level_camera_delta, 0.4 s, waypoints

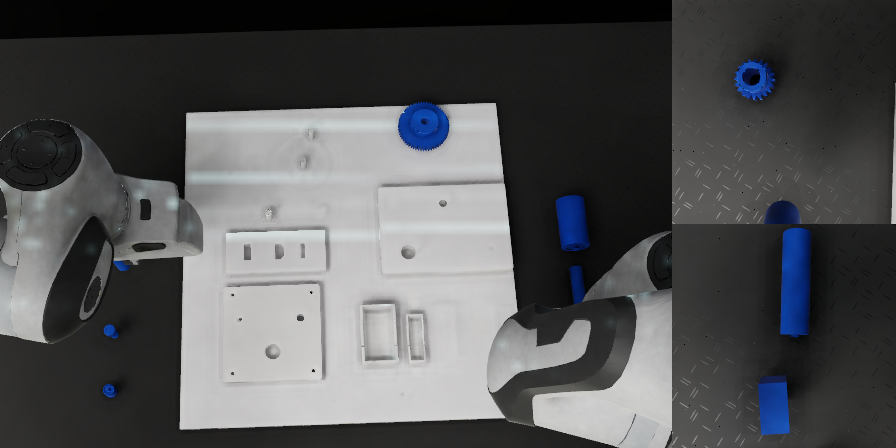R 279 953 190, 0 100 -1, 100 0 7, 52. L -241 939 286, -1 100 0, 100 1 6, 15. Camera 1006, 0 95 33, 100 0 0

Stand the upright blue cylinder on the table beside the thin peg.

R463488549500501500501 L483510493500501499494
